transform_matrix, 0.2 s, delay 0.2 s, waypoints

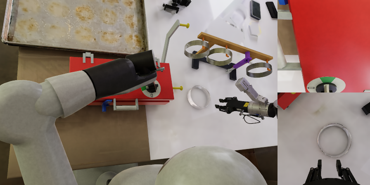R 321 -450 136, 36 30 -88, 66 -75 1, 34. L 406 -104 155, 2 -47 -88, 100 4 0, 10. Camera 153 203 864, 29 -31 -91, -11 -95 29
right matrix: 0.662 0.656 0.362 0.321 0.584 -0.755 0.299 -0.450 0.469 0.013 -0.883 0.136; gripper: 0.034
left matrix: -0.035 0.999 0.020 0.406 0.881 0.041 -0.471 -0.104 -0.472 0.001 -0.882 0.155; gripper: 0.010

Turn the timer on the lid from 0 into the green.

right matrix: 0.663 0.656 0.361 0.321 0.584 -0.755 0.299 -0.450 0.468 0.013 -0.883 0.136
left matrix: -0.036 0.999 0.022 0.407 0.882 0.042 -0.470 -0.105 -0.471 0.003 -0.882 0.156; gripper: 0.040
